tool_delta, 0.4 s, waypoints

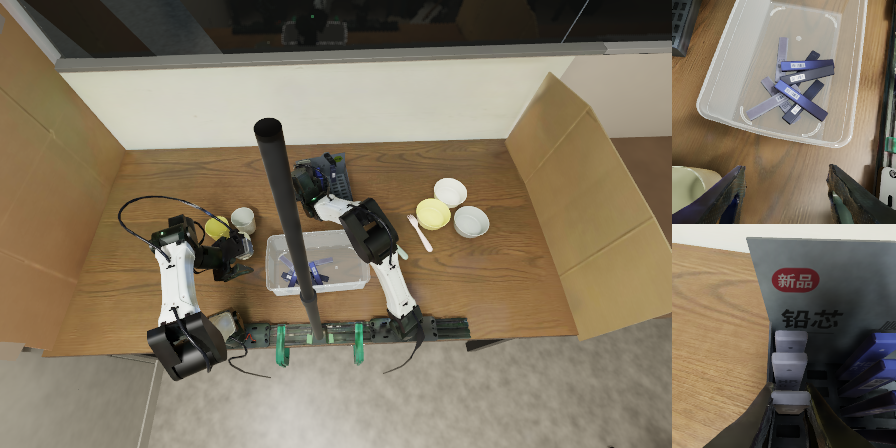R -115 920 677, -19 55 81, 97 -1 24, 18. L -251 826 330, 63 75 21, 32 0 -95, 51. Camera 1007, 0 88 48, 100 0 0

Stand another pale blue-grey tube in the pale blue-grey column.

R505498503502499502486 L501500500500500499501
